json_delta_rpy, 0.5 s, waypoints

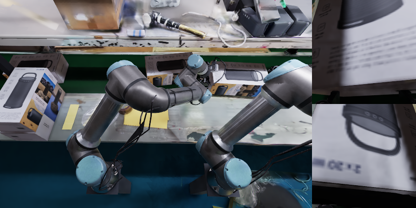R 604 -679 100, 40 47 -79, 90 -6 42, 88. L 631 -316 95, 34 -51 -79, -91 5 -42, 88. Camera -113 29 953, 52 1 -86, 2 -100 0

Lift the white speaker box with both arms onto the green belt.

{"right": {"position": {"x": 33.8, "y": -14.9, "z": -5.9}, "rotation": {"roll": 0.5, "pitch": -0.1, "yaw": 1.9}}, "left": {"position": {"x": 20.4, "y": -20.6, "z": -4.6}, "rotation": {"roll": -0.6, "pitch": 0.1, "yaw": 1.6}}}
